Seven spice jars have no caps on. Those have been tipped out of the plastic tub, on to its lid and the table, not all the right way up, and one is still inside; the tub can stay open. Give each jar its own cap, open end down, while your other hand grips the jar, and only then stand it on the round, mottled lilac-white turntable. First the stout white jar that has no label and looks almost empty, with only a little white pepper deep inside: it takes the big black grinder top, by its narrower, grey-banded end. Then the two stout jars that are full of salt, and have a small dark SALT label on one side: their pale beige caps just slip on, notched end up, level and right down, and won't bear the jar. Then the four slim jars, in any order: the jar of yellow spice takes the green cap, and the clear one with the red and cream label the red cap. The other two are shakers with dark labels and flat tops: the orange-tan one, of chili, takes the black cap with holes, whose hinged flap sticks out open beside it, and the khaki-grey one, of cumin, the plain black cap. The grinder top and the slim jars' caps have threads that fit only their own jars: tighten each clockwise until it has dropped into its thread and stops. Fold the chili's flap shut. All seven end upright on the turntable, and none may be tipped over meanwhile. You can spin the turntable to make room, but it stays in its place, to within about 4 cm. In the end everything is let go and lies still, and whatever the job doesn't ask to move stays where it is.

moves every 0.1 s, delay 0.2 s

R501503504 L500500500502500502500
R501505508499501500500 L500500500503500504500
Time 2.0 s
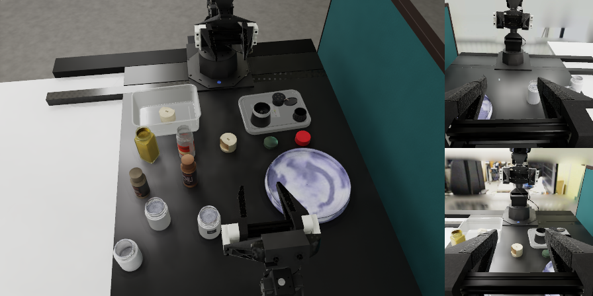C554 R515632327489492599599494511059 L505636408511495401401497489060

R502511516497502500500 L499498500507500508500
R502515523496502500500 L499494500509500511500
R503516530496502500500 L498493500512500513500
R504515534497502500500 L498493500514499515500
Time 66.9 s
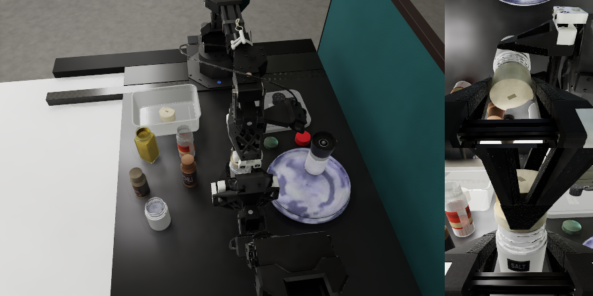C554 R509681370488511599599495512049 L503667365501600499512499401046

L500505500
L501506500
L501507500
L501506500
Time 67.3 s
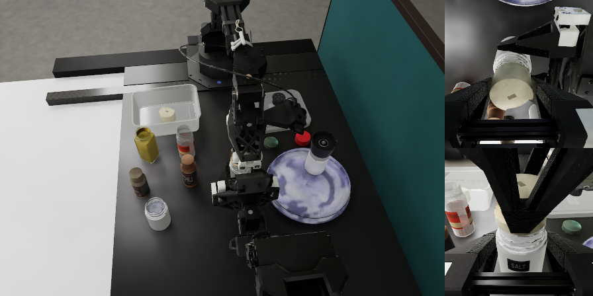C554 R509681370488511599599495512049 L503668365501600500512499401046

L500505500
L500503500
hold
hold
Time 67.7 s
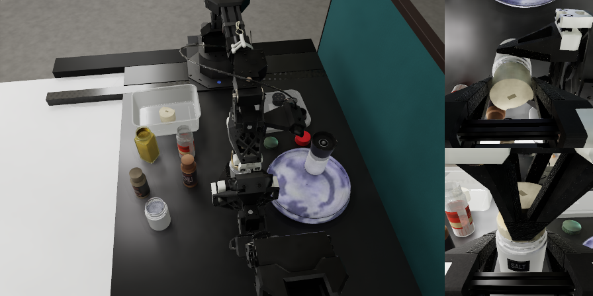C554 R509681370488511599599495512049 L503670365501600499512499401046

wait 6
L500501500
L500502500
L500504500
L500505500
L500505500
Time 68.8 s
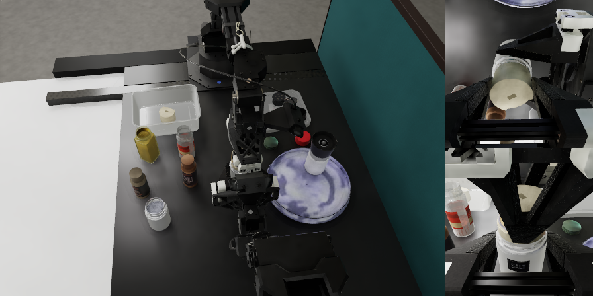C554 R509681370488511599599495512049 L503671365501600499512499401046

L500504500
L500502500500500500514
L500500500500500500513
L500495500500500500508
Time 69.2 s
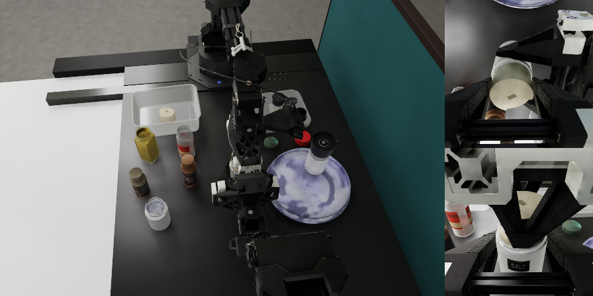C554 R509681370488511599599495512049 L503672365501600499512499401048

L500490500
L500483499
L500477498
L500472498
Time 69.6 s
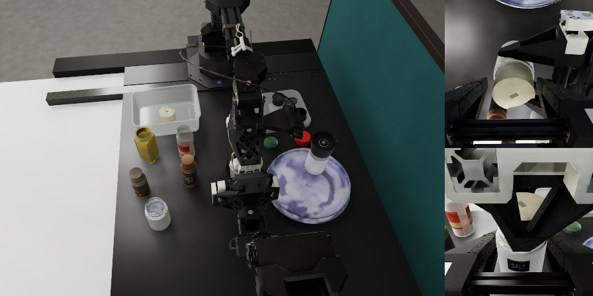C554 R509681370488511599599495512049 L503672365501600501512501401058

L500467497
L499466502497500499500
L499467508497500499500
L496471517497501499500
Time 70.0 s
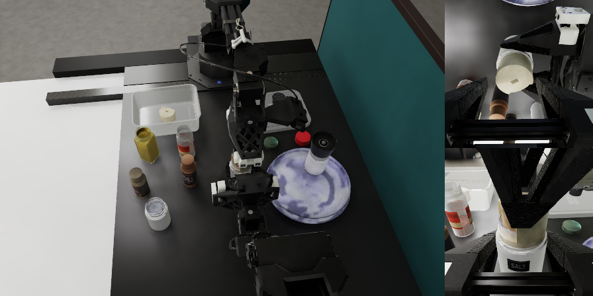C554 R509681370488511599599495512049 L503665366501600502512502401058

L493477526497501500500
L486488531498505500500
L481496532498509500500
L474503530498513500500
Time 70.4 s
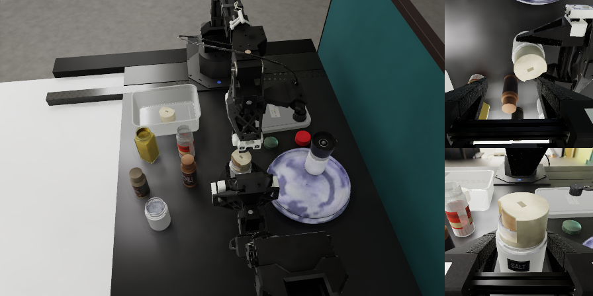C554 R509681370488511599599495512049 L502658372501600501511501401058

L469507528498515500500
L468508527499517500500
L468509527499518500500
R504496500500501500490 L469508528499518500500
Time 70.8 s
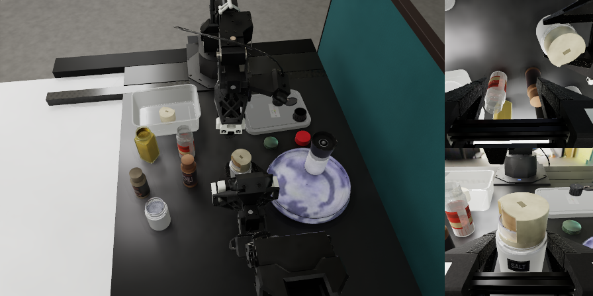C554 R509681370488511599599495512049 L495661384501600500496500400058

R508491501500502500490 L469508528499518500500
R520485502500505500490 L468508528499519500500
R529481502501508500490 L468509528500520500500
R538484502502510500490 L469509527500520500500
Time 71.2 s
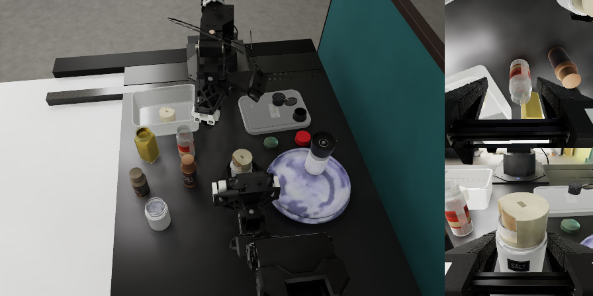C554 R511680370489512599599495511049 L485664395501600499474499403058

R542488503502511500490 L469509528500520500500
R544492503501511500490 L469509528499521500500
R544492503501511499490 L469509529499522500500
R542492505502510499490 L470511528500522500500
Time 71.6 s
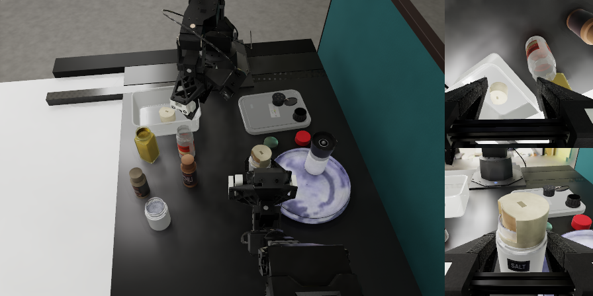C554 R523678371501512599600495500049 L476667406501600499452499412058

R540492506502509499490 L470512527500522500500
R533496512502508500490 L471515526500523500500
R526503518501506500490 L471517526500523500500
R515509519 L472520526501522500500
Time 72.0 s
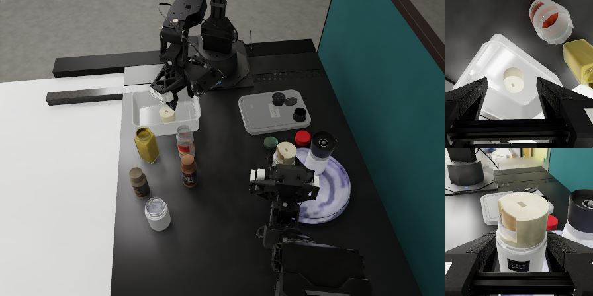C554 R538676372513511598599495487049 L467671417500600498430499429058

R508511518 L473520525500521500500
R504507512 L482513517500514500500
R502506507 L487514512500510500500
R501507504 L490517510500509500500
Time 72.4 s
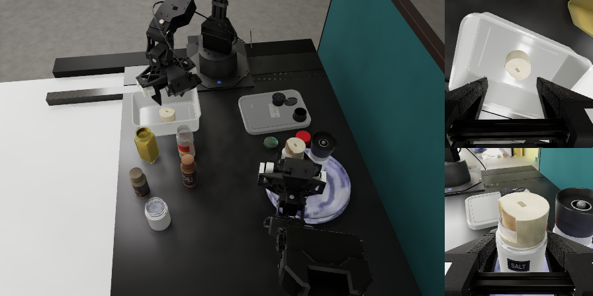C554 R543680377517512598599495484049 L460677426500600498414499449058

R501503503 L492513507501506500500
R501502502 L494510506501505500500
R501503502 L496509505501503500500
R501505502 L496510504501503499500
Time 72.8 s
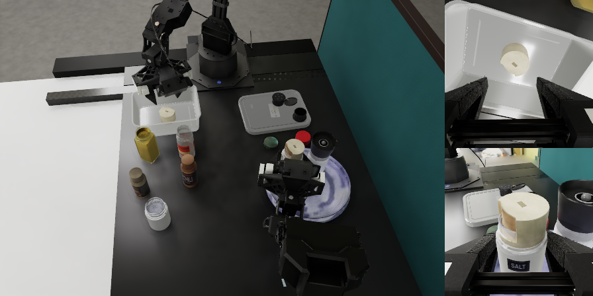C554 R543683379517512598598495483049 L458681429499600497410498457058

R501505502 L495510504501503500500
R500505502 L496511504501503499500
R500505501 L497512503
R500505501 L497511503
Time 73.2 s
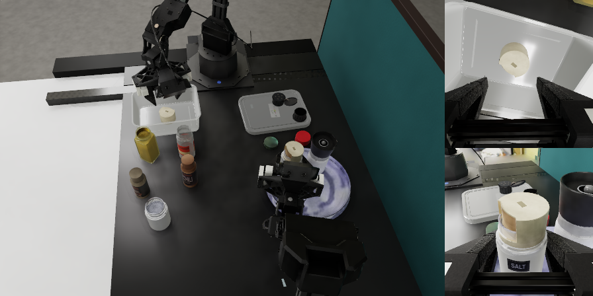C554 R543685379517512598598495483049 L457683429499600497409497459058

R501505502 L497510503
R500502502 L498508502
R500502502 L498509502502501500500
R499503501 L498510503
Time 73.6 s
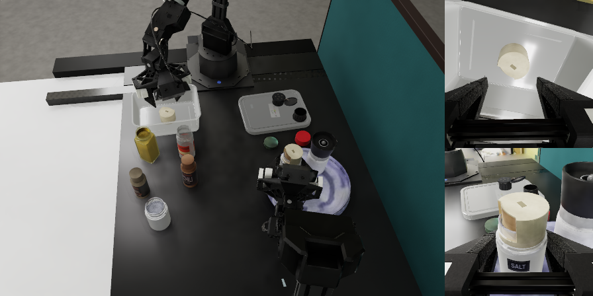C554 R543688379517512598598495483049 L457685430499600497408498461058

R500503501 L498511503
R500504500 L499512502
R499504500 L498509502
R499505499 L498506502
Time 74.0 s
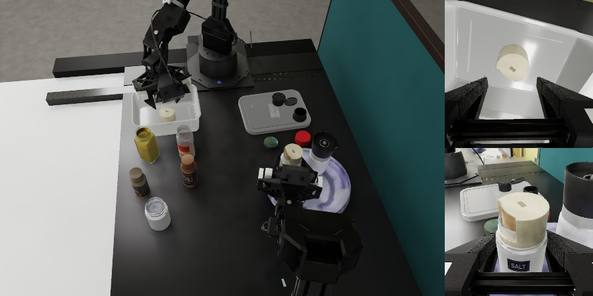C554 R544688379517510598598495483049 L456688430498600497408497461058

R499504499 L499504502
R499504499 L499504502
R499504500 L499504503
R499504500 L499503502
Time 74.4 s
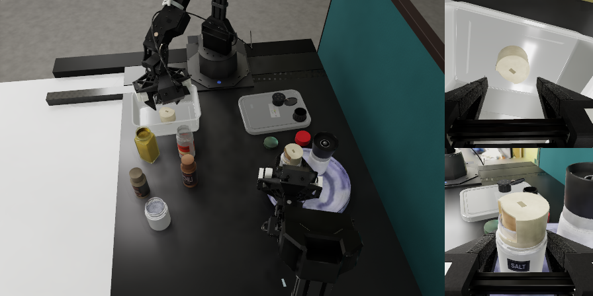C554 R544688380518509598598495483049 L456689430498600497408498461058

R499504499 L499502501
R499504499
R499504499
R499503499
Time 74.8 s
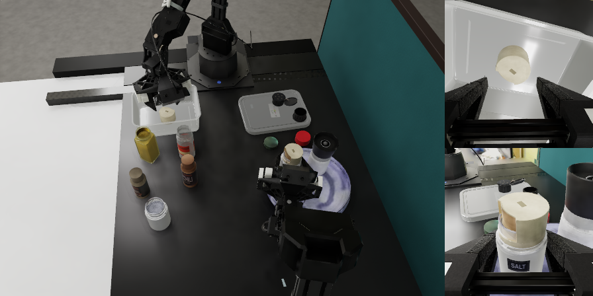C554 R544688380518509598598495483049 L456689430499600498408498461058

R499503499
R499503499
R499503499
R499503499
R499503499498500500514 L500504499499501500500
R499503499498499500511 L501508499500502499500
R500502499499500500509 L501516499500503499500
R501495500 L502523499
